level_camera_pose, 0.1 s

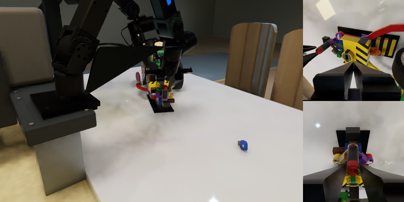R 55 265 802, -9 87 49, -99 0 -17, 22. L -20 218 952, 31 88 -36, -13 42 90, 0. Camera 383, 0 37 93, 100 0 0
R514566450491587549401500483022 L495554488531588464487542590000

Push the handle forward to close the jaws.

R514566450491587549401500483023 L496559485531587460491544589000
